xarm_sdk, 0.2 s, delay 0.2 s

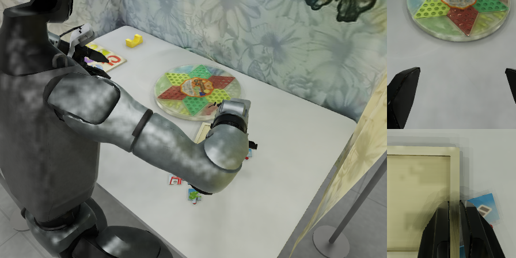R 313 -200 25, 51 19 -84, 37 -93 1, 8. L 233 187 127, 65 -48 -58, -59 -81 1, 81. Camera -156 -451 579, 55 46 -70, 64 -77 0
right.set_servo_cartesian([313.1, -199.6, 25.5, 179.1, -33.0, 22.0])
right.set_gripper_position(87)
left.set_servo_cartesian([233.5, 186.9, 126.9, 178.8, -54.2, -35.0])
left.set_gripper_position(842)

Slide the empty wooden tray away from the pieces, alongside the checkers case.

right.set_servo_cartesian([348.4, -227.1, 28.4, 180.2, -33.4, 3.1])
right.set_gripper_position(0)
left.set_servo_cartesian([233.5, 186.9, 126.8, 178.8, -54.2, -35.0])
left.set_gripper_position(849)
